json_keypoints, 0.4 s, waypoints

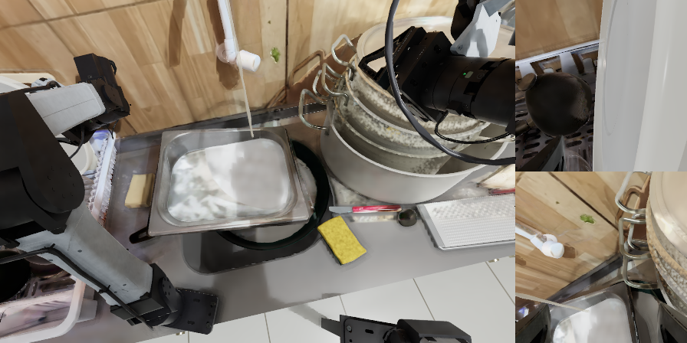R 354 -123 483, 76 48 -44, 11 -76 -64, 69. L 316 554 340, -21 93 -29, 97 16 -18, 46. Camera 34 -4 716, 50 15 -86, 15 -98 -9
{"right": {"points": [263.0, -180.8, 535.6, 349.0, -89.2, 511.1, 358.7, -157.2, 453.9]}, "left": {"points": [341.3, 442.5, 375.0, 348.2, 559.7, 333.9, 284.5, 549.2, 345.7]}}

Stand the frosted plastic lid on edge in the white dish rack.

{"right": {"points": [263.1, -180.8, 535.3, 349.0, -88.7, 511.2, 358.9, -157.6, 453.3]}, "left": {"points": [362.0, 396.1, 404.1, 369.4, 514.3, 365.7, 304.9, 503.1, 376.0]}}
